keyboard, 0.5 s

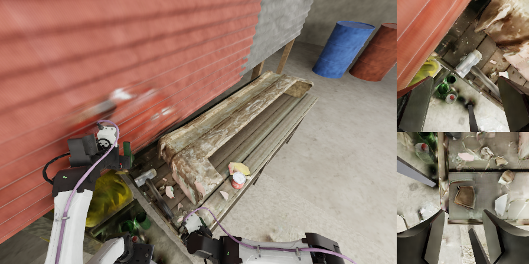R -12 805 170, -53 64 55, 70 -2 71, 52. L -306 546 391, 8 53 84, 100 0 -10, 87. Camera 869, 1 71 70, 100 -1 0

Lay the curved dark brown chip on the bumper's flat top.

R> w1 x1
